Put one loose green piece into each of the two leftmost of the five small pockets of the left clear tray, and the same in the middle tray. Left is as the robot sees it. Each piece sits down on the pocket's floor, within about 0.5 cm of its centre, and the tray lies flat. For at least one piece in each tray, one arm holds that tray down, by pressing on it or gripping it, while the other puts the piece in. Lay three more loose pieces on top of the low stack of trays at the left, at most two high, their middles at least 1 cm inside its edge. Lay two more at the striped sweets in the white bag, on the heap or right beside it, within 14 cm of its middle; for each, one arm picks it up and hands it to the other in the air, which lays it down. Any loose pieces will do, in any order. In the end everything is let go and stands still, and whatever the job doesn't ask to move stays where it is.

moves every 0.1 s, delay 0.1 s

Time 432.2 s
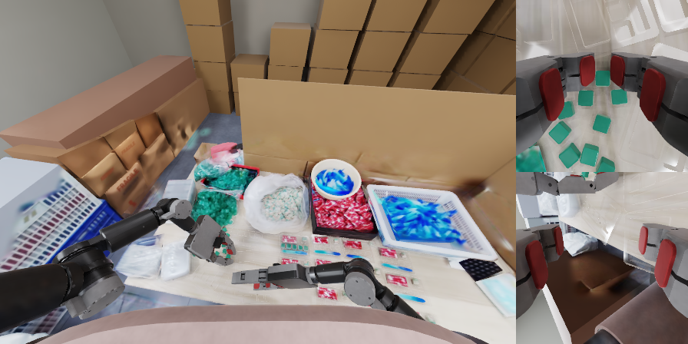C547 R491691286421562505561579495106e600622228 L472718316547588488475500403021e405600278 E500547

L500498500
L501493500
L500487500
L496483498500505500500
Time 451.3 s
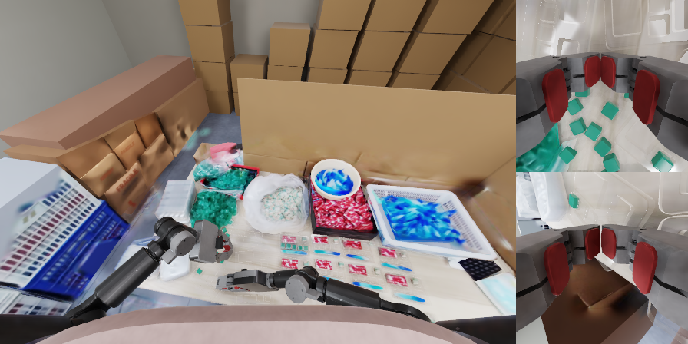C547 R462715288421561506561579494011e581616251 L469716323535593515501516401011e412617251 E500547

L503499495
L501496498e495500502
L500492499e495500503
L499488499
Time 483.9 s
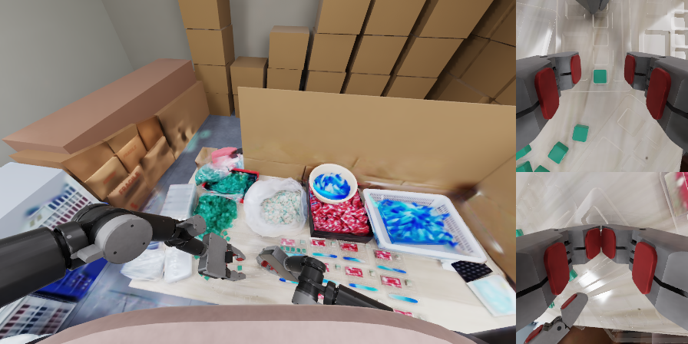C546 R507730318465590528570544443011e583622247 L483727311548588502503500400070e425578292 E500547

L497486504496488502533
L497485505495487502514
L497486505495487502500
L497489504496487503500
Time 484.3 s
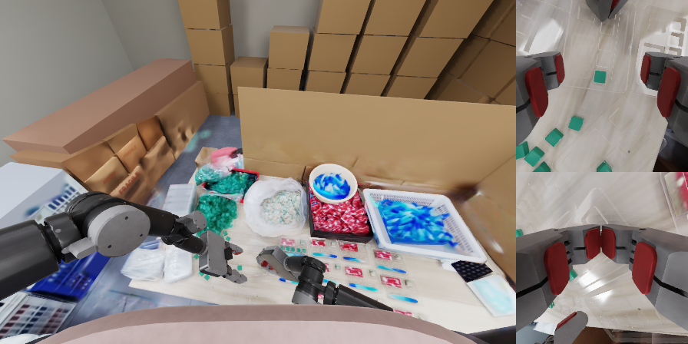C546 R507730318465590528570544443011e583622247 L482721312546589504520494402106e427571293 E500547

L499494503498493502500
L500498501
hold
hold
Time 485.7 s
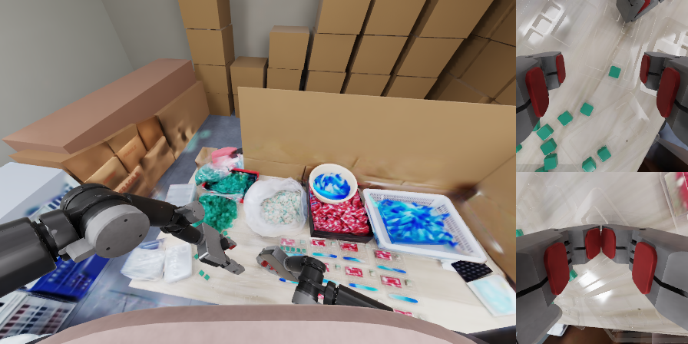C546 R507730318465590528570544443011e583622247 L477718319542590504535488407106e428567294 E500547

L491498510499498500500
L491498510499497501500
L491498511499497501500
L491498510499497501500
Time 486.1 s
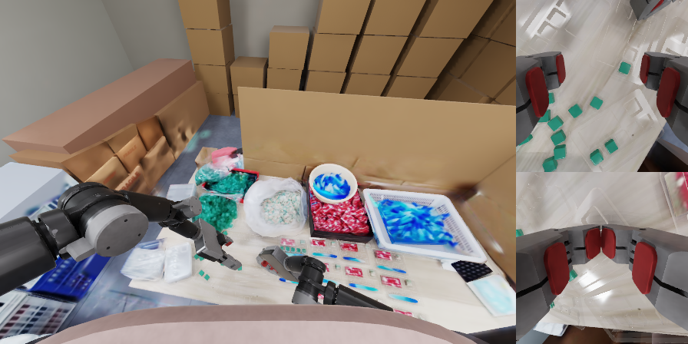C546 R507730318465590528570544443011e583622247 L473717324541591504538487409106e426567295 E500547

L490498510500497501500
L490498511500497500500
L490498511499497500500
L491498510499497501500
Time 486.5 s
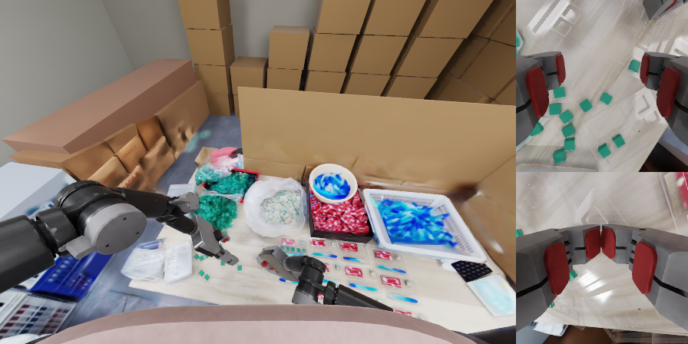C546 R507730318465590528570544443011e583622247 L469716328540591505542487410106e425567296 E500547

L492498509
L492498508500498501500
L492498507
L494498506499498500500
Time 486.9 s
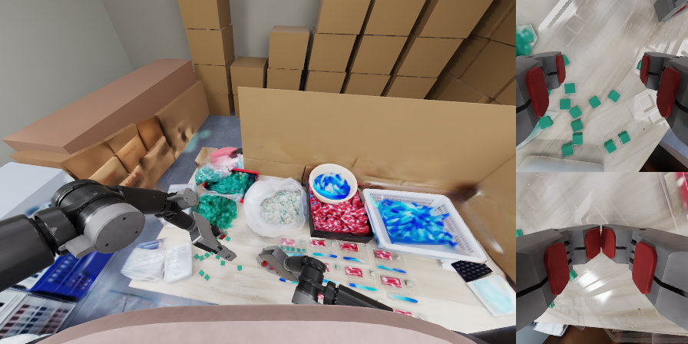C546 R507730318465590528570544443011e583622247 L466715331539592506545486412106e423567296 E500547

L494499506
L494499505500498501500
L494499504
L495499505
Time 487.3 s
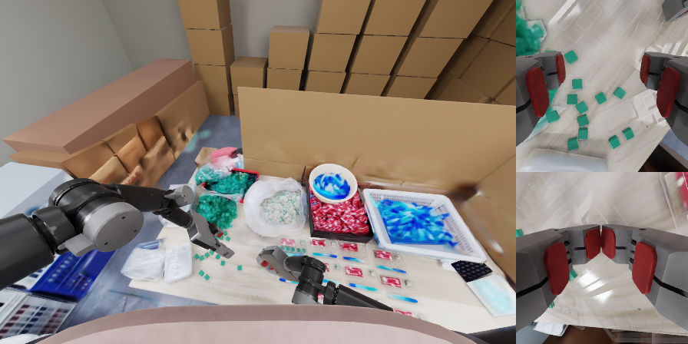C546 R507730318465590528570544443011e583622247 L463714334538592506548486413106e422567297 E500547

L496499504500499500500
L496499504
L497499503499499500500
L498500502
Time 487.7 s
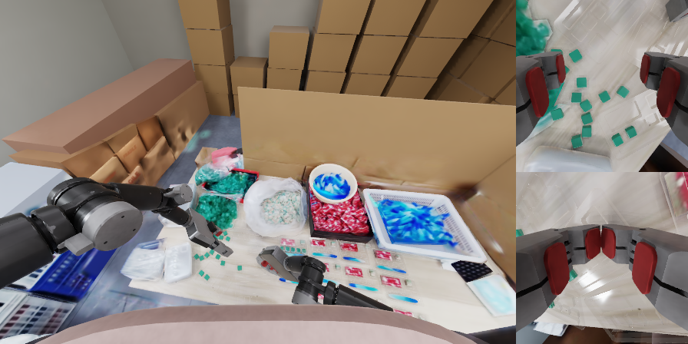C546 R507730318465590528570544443011e583622247 L461714335538592507549486414106e422566297 E500547

L497500502
L497500501500499500500
L498500502
L498500502
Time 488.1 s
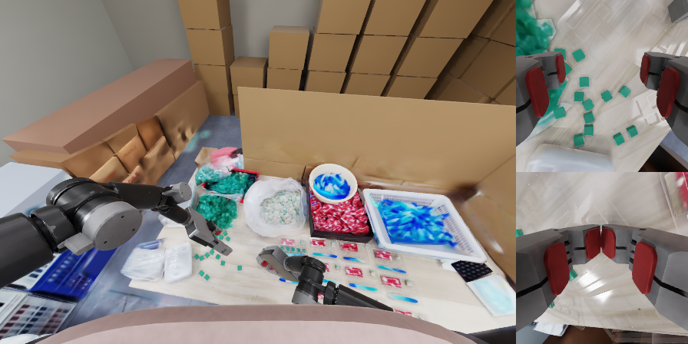C546 R507730318465590528570544443011e583622247 L460713336538592507550486414106e421567297 E500547

L498500502
L498500501500499501500
L498499501
L499499501
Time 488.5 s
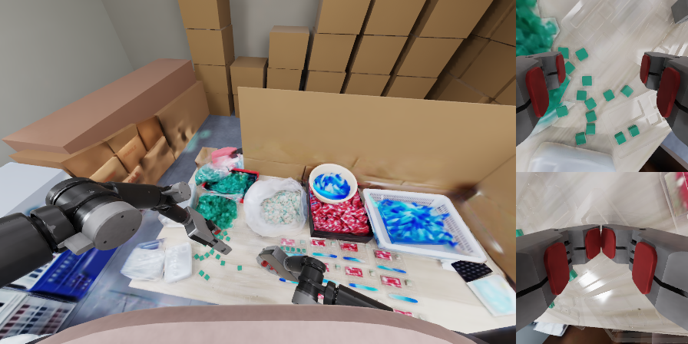C546 R507730318465590528570544443011e583622247 L459713337537592507551486415106e421567297 E500547

L498500502
L498500501
L498500502499499500500
L498500502
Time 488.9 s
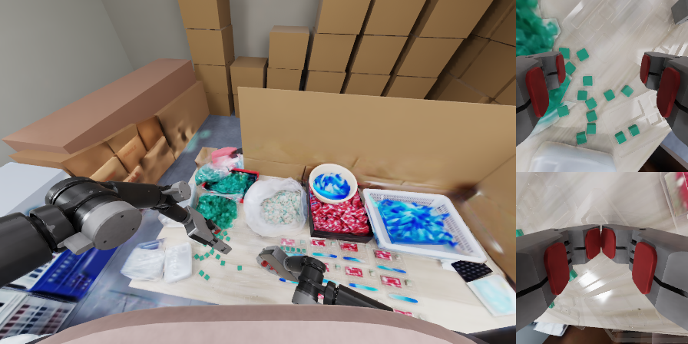C546 R507730318465590528570544443011e583622247 L459713338537593507551486415106e421566297 E500547

L498500501
L498500501
hold
hold
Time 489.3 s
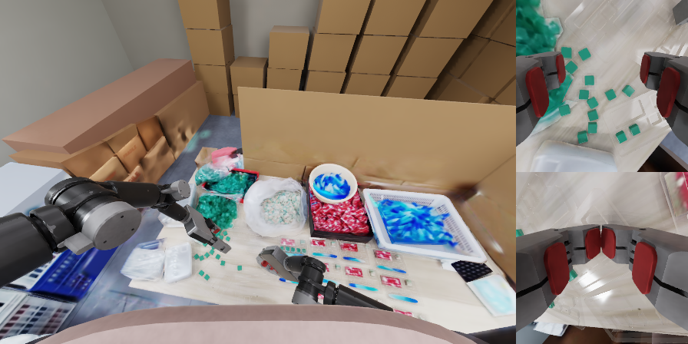C546 R507730318465590528570544443011e583622247 L458713338537593507551486415106e420567297 E500547

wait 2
L499504500500499500460
L499507500500499500460
L499508500500500500460
L499509500500500500460
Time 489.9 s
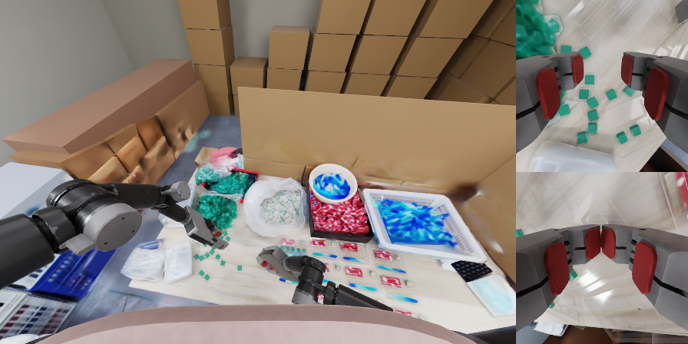C546 R507730318465590528570544443011e583622247 L458714338537593507552486416034e420569297 E500547

L499509500
L499509500500500500494
L498509500500500500494
L499509499
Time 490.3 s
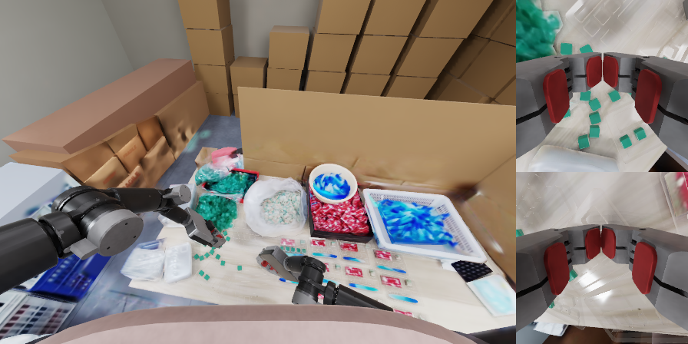C546 R507730318465590528570544443011e583622247 L458718339537593507552486416010e419573296 E500547

L499509500
L499509500
L498509499
L499509500
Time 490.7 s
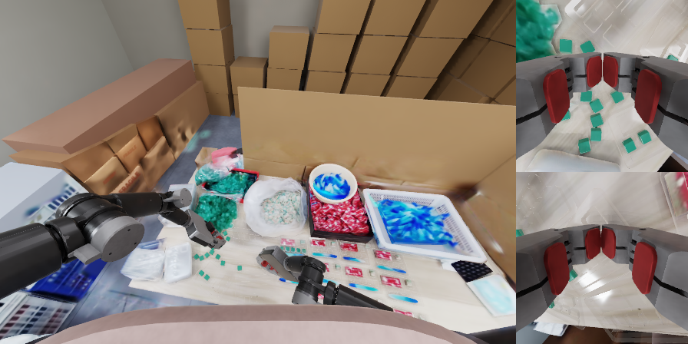C546 R507730318465590528570544443011e583622247 L457722339537593507552486416011e418577295 E500547

L499509500
L499509499
L499509499
L499510500
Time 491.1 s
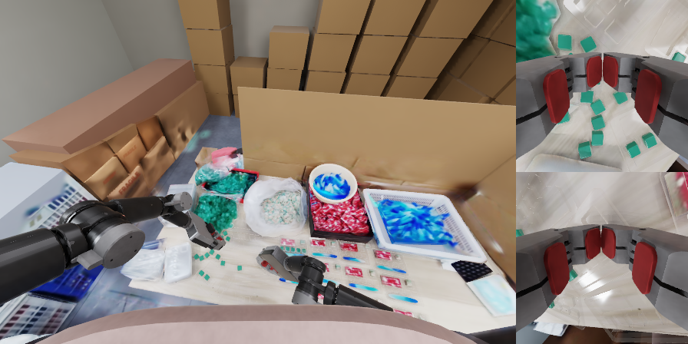C546 R507730318465590528570544443011e583622247 L457725339537593507552486416011e417582294 E500547

L499509500
L499509499
L500507499
L500506499
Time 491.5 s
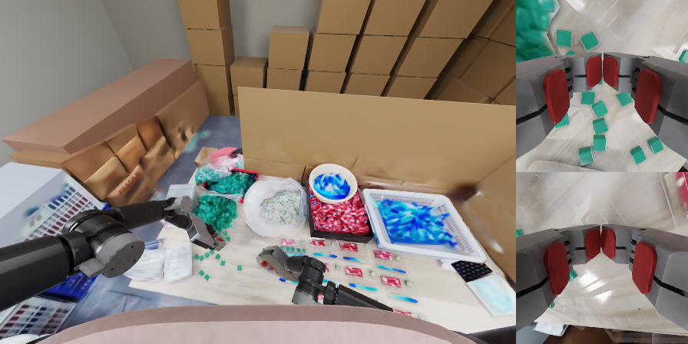C546 R507730318465590528570544443011e583622247 L457729339537593507552486416011e415587292 E500547

L500504500
L499503500
L500502498
L501502496
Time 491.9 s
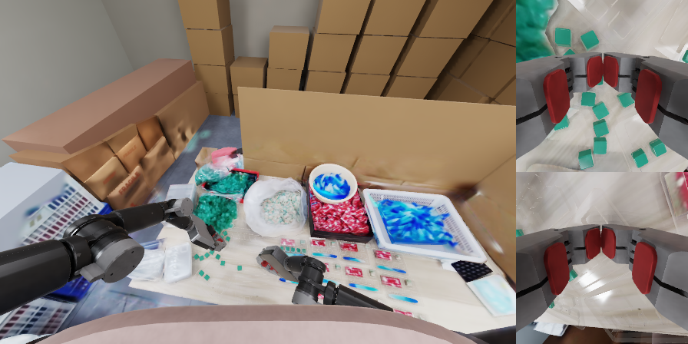C546 R507730318465590528570544443011e583622247 L457730339537592508552486416011e415589291 E500547

L502501494
L502500492
L502500491
L502500491
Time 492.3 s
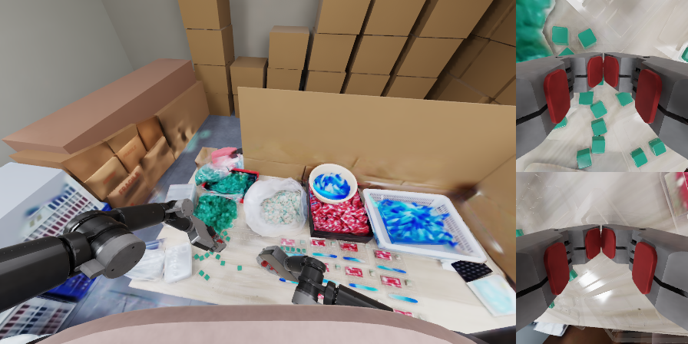C546 R507730318465590528570544443011e583622247 L457730338537593508552487415010e416586292 E500547

L502500490
L502501490
L502499494
L501496498
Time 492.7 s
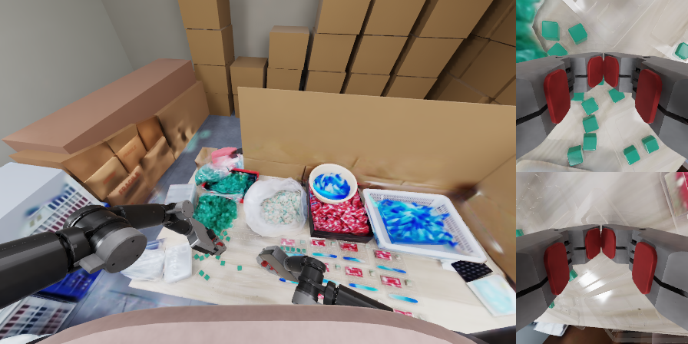C546 R507730318465590528570544443011e583622247 L457730334537593508552487415010e418583293 E500547

L500491499
L500488500
L500488503501500501540
L500490503502499502540
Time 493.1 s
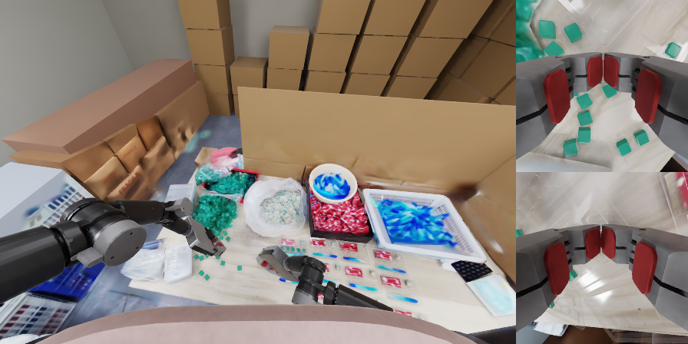C546 R507730318465590528570544443011e583622247 L457727333536593507552486416025e419578294 E500547

L500486504503498504540
L499482505504498505540
L499480506504499506539
L500488503502499503521
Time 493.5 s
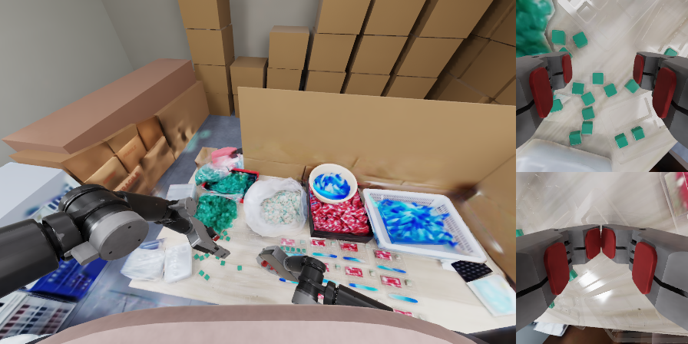C546 R507730318465590528569544443011e583622247 L457721334531594512555493417095e425569295 E500547

L501496502501500501505
hold
hold
hold
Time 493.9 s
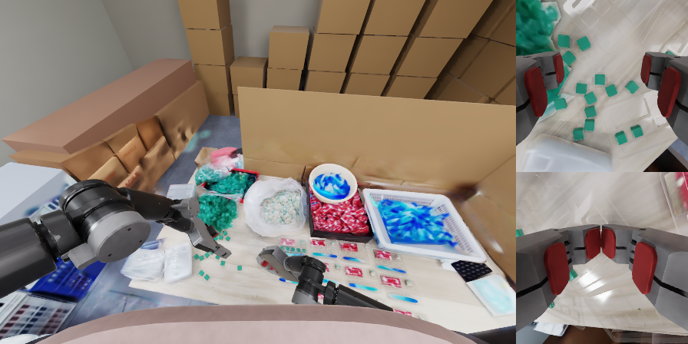C546 R507730318465590528569544443011e583622247 L457718335529595514556495417106e429565295 E500547

L500494500
L500488500
L501490501
L501495501
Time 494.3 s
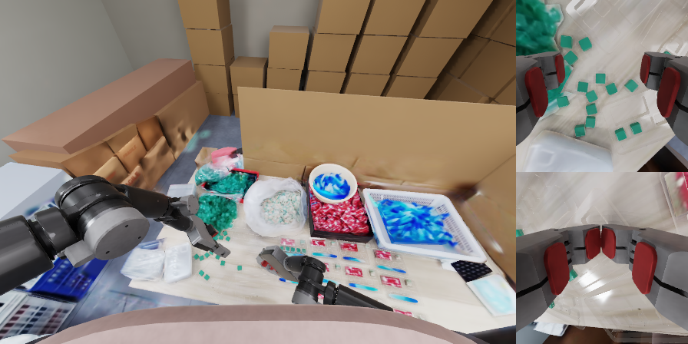C546 R507730318465590528569544443011e583622247 L457716335528595514556496417106e429563295 E500547

L500497500
L500498500
L500498500
L500497500
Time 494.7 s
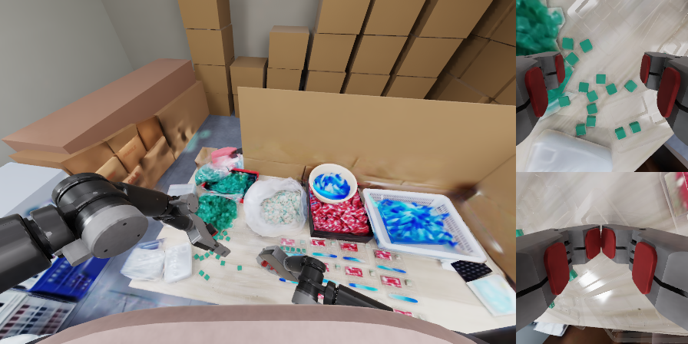C546 R507730318465590528569544443011e583622247 L457714335528595514556496417106e429561295 E500547

L500497500
L500497500
hold
hold
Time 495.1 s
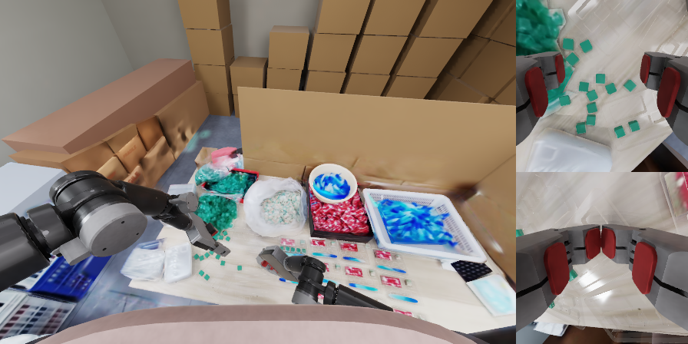C546 R507730318465590528569544443011e583622247 L457713335528595514556496417106e429560295 E500547

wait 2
L500504500500500500460
L500509500501500500460
L499511499501500501479
L499511498500500501487
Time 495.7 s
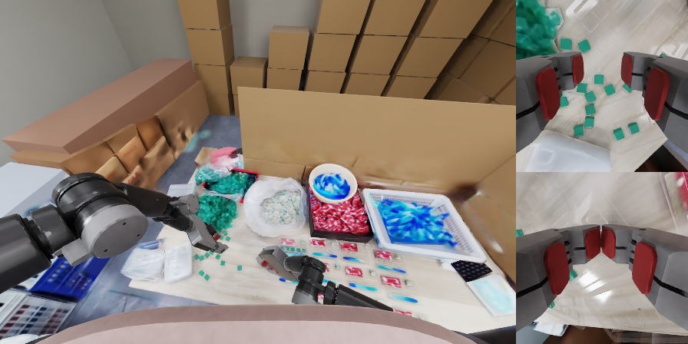C546 R507730318465590528569544443011e583622247 L457715335528595515556496417037e430562295 E500547

L500511498500501501521
L499511498
L499511499501500500507
L499511499
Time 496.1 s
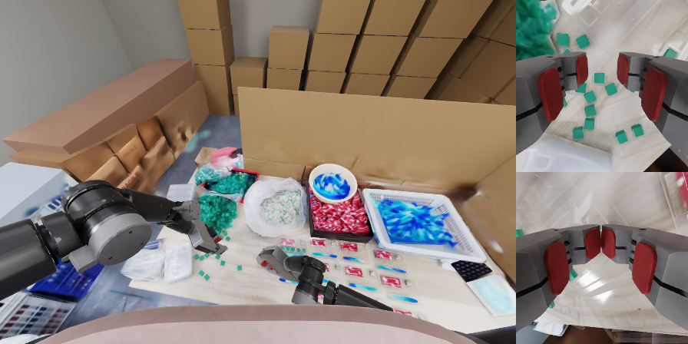C546 R507730318465590528569544443011e583622247 L457719334527595515555497417045e430566294 E500547

L500506498
L500502499
L500500500500500501507
hold
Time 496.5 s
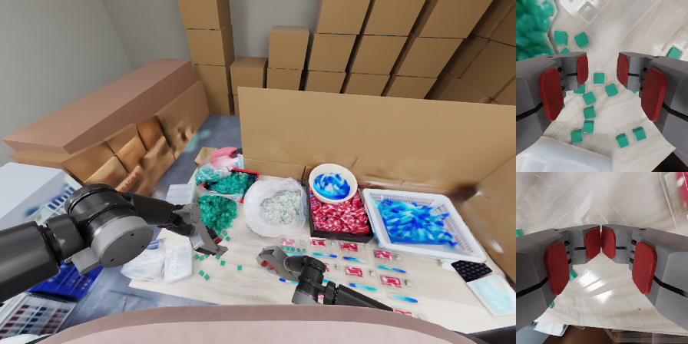C546 R507730318465590528569544443011e583622247 L457721334527595516555498417045e430568294 E500547

hold
hold
L500501500500500500506
hold
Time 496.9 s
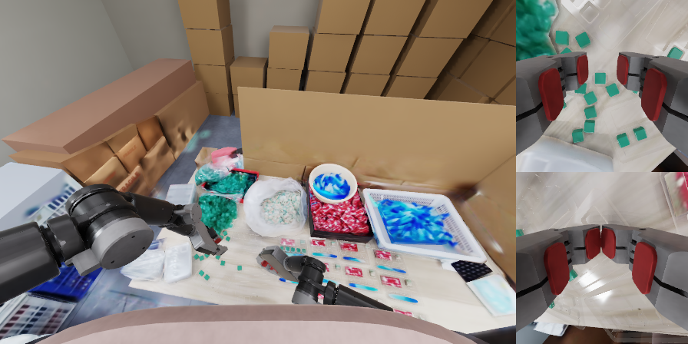C546 R507730318465590528569544443011e583622247 L457721334527595516555498417045e431567294 E500547

hold
hold
L500500500500500500505
hold
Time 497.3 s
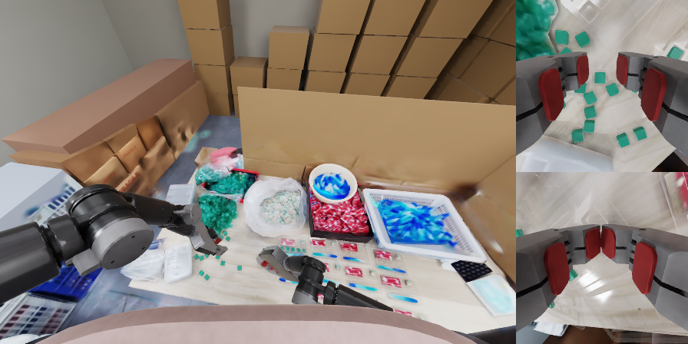C546 R507730318465590528569544443011e583622247 L457722334527595516555498417044e430568294 E500547

hold
hold
hold
L500500500500500500505
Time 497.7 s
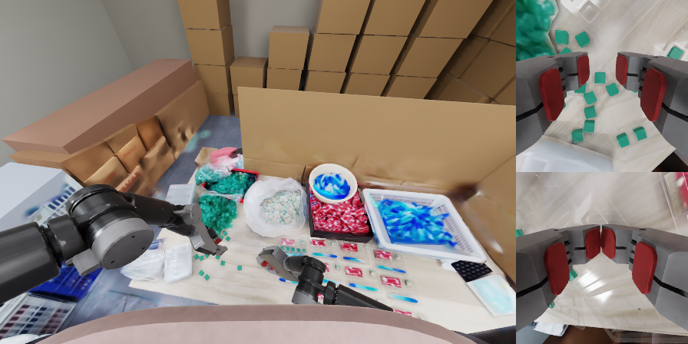C546 R507730318465590528569544443011e583622247 L457722334527595516555498417044e430568294 E500547

hold
hold
hold
hold
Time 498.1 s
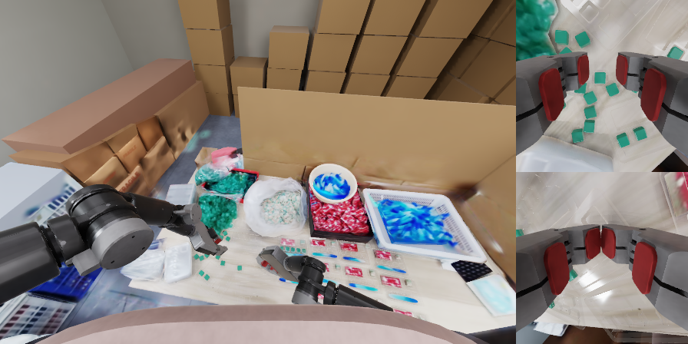C546 R507730318465590528569544443011e583622247 L457722334527595516555498417044e430568294 E500547

hold
hold
hold
L500500500500500500505
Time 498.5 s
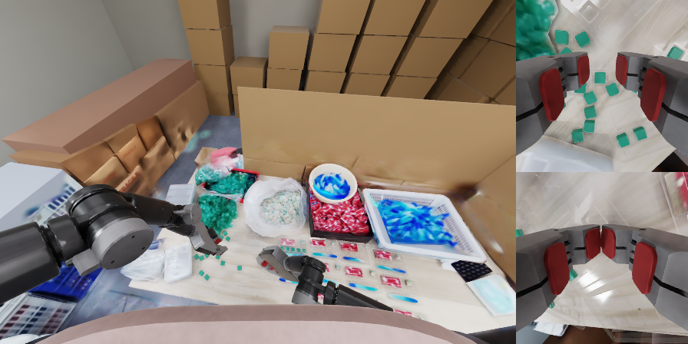C546 R507730318465590528569544443011e583622247 L457722334527595516555498417044e430568294 E500547

hold
hold
hold
L500500500500500500507
